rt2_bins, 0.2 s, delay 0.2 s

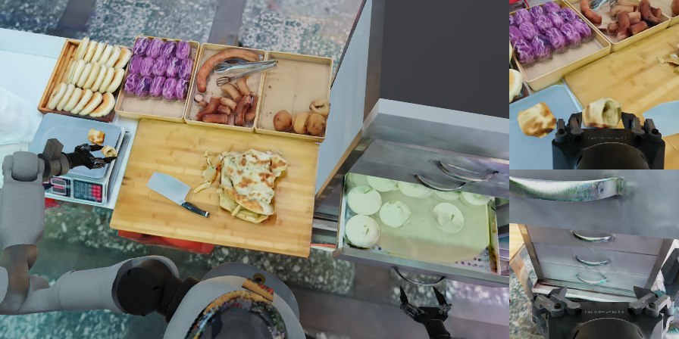R 305 -459 165, 75 31 -58, 39 -92 1, 102. L 288 693 158, 64 -19 -75, -28 -96 0, 62. Camera 95 13 1254, 31 14 -94, 42 -91 0

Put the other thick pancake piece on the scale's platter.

0 128 128 128 128 128 128 0 117 148 130 128 127 147 108
